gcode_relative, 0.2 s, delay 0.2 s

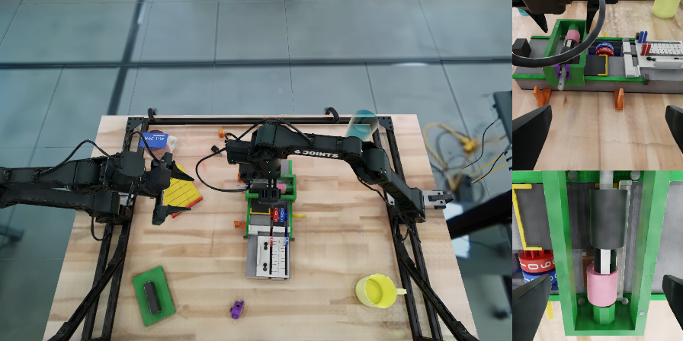R 75 -34 122, -1 -7 -100, 100 -6 0, 78. L 9 198 196, 1 -84 -54, -100 -1 -1, 80. Camera -262 10 937, 42 0 -91, 0 -100 -1

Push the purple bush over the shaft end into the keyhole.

T1 G91 G1 X-2.4 Y-5.5 Z1.7 A1.5 B0.0 C0.0 S80.8
T2 G91 G1 X0.0 Y0.0 Z0.0 A0.0 B0.0 C0.0 S81.0
